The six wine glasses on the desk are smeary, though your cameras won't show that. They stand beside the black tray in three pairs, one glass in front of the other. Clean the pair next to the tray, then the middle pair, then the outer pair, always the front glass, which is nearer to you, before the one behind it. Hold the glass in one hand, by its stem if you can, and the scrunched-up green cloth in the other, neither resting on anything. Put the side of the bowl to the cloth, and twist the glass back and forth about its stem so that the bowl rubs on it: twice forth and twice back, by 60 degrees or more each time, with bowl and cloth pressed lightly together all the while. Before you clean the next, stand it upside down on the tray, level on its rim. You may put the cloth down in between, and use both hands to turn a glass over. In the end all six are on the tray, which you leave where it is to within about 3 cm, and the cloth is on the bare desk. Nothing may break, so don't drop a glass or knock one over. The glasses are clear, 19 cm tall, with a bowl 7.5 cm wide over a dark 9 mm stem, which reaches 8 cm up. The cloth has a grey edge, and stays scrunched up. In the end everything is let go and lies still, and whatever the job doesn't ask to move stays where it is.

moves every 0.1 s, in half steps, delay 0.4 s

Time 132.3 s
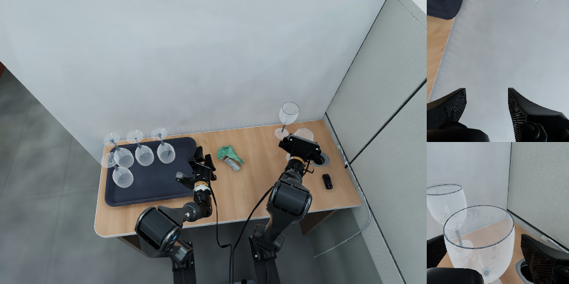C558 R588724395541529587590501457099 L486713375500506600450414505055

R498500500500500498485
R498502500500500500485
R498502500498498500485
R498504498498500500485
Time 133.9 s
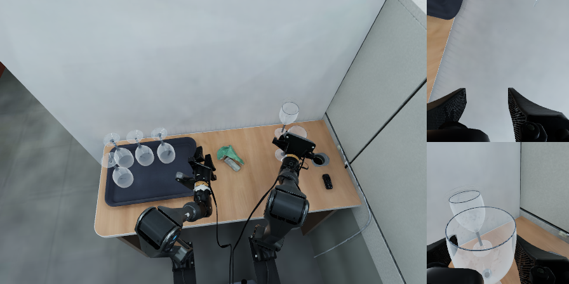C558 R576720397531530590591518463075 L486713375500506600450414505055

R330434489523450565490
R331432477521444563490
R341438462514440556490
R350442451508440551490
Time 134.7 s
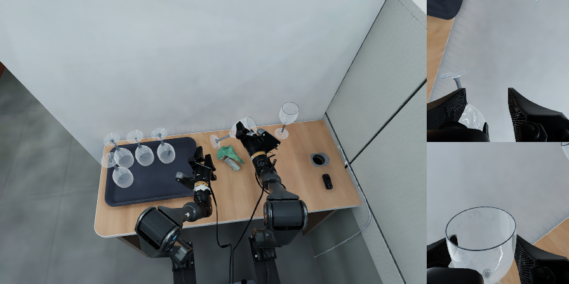C558 R523708399472512595561579508075 L486713375500506600450414505055

R487476491505494507490
R491478493505496507490
R493478493505496507490
R493478493506498505490
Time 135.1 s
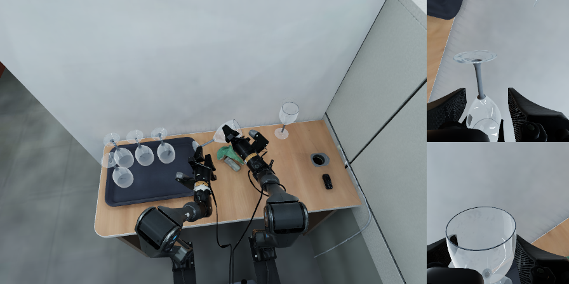C558 R510705394453509588547587517075 L486713375500506600450414505055

R495480493506498505490
R496488496
R500494498
hold
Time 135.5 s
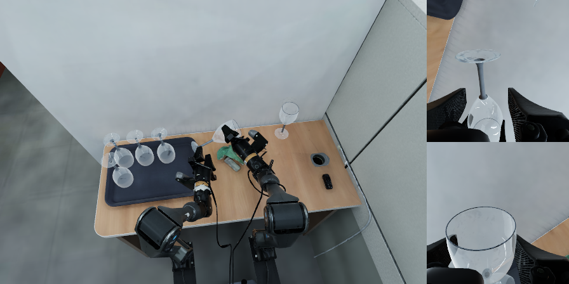C558 R510704394452508587545587517075 L486713375500506600450414505055

hold
hold
L500502520500502502485
L500506538500502502484
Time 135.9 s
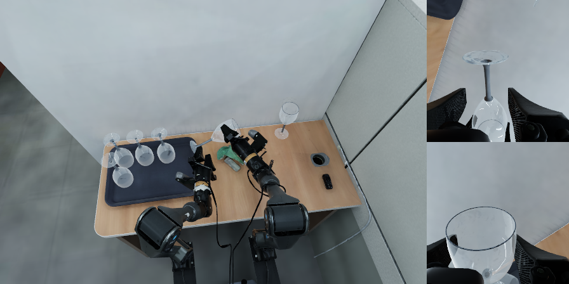C558 R509702393451505587544587520075 L486713375500506600450414505055

L501506564500502502491
L503506581
L502504575
L501506561
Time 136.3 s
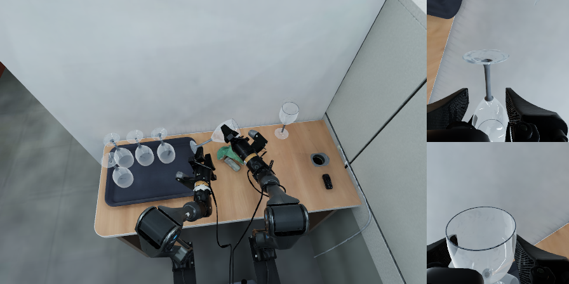C558 R509702393451505587544588520075 L486714376501506600451413505045

L500506536
L500504520
L499504510
L497502508
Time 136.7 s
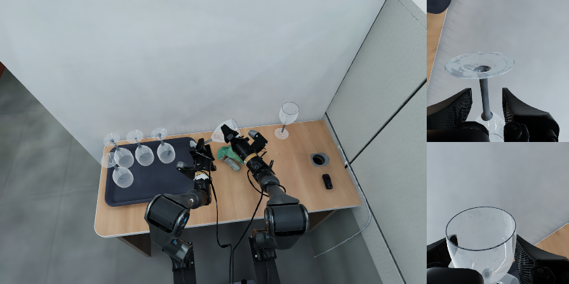C558 R509702393451505587544588520075 L486714387501505600451413505041

L497502508
L497502506
L499502506
hold
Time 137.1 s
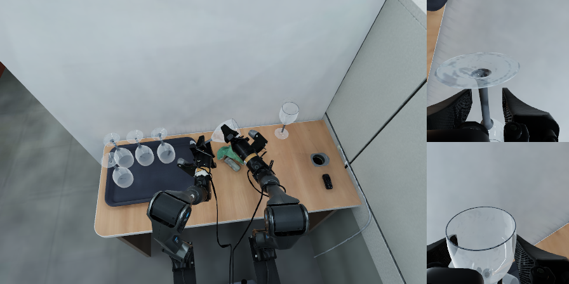C558 R509702393451505587544588520075 L486715390502505600451413505041

hold
hold
hold
L500500500500500502460
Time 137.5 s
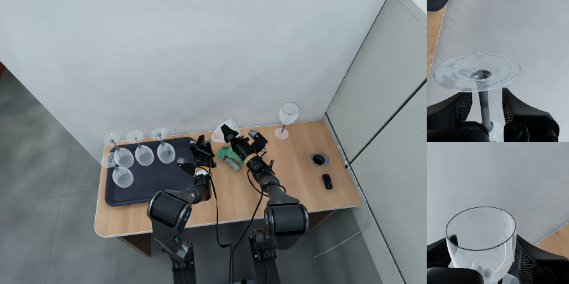C558 R509702393451505587544588520075 L486715391502506600451413506041

L500500500500500500460
L500500500500500500474
L500500500502500500494
L500500500502500500494
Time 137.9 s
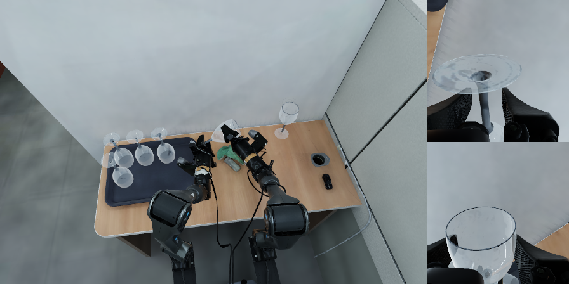C558 R509702393451505587544588520075 L486715391502506600451413506041

L498498500502500500494
L498498498
hold
hold
